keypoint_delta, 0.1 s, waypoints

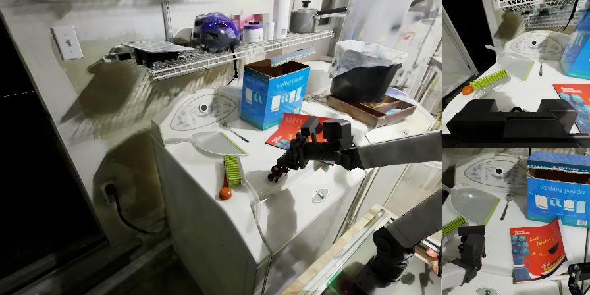R 208 494 627, -80 33 51, 55 4 83, 25. Camera 547, 0 57 82, 100 0 0

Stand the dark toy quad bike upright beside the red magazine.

R502473501507508507498517488
